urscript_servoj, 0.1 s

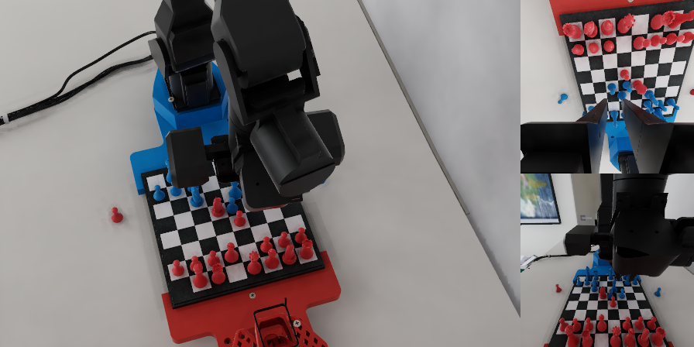R joints 8 81 46 -61 0 15, 187 27 84, -10 -1 -100, -12 -99 2, 17. Camera 617 -102 766, -53 17 -83, 31 95 0
servoj([0.1406, 1.4118, 0.8050, -1.0643, -0.0037, 0.2666])
rq_move(204)

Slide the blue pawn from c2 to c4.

servoj([0.1426, 1.3783, 0.8718, -1.1629, -0.0034, 0.2640])
rq_move(205)
